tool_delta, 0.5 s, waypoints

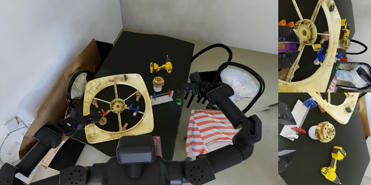R 302 979 714, -46 70 54, 76 0 65, 58. L -289 998 495, 69 50 52, 61 0 -80, 18. Camera 1185, -1 82 57, 100 2 0

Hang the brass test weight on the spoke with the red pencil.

R500500500500500500501 L457493508506500497482
